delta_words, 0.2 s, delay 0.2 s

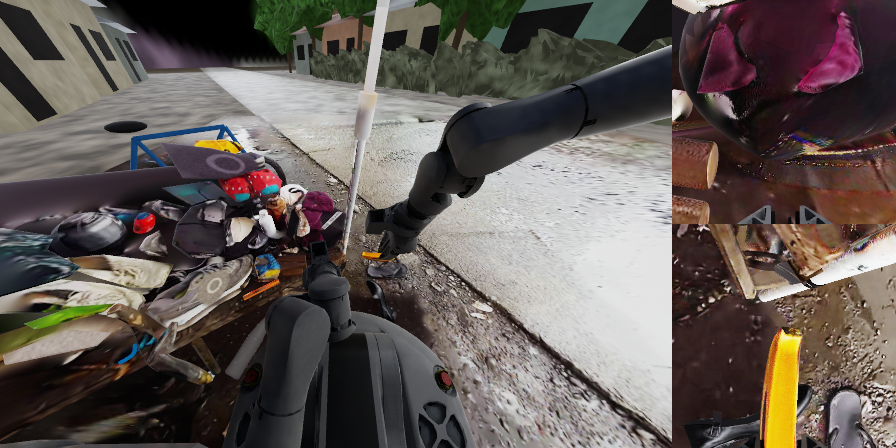R 144 464 387, -12 95 29, 4 -28 96, 15. L -63 524 391, -16 66 73, 98 0 22, 9. Base. Camera 966, 0 66 75, 100 0 0

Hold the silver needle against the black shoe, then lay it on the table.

R right 0 close 5 L right 5 down 1 near 3 cw 1 open 1 B500500500
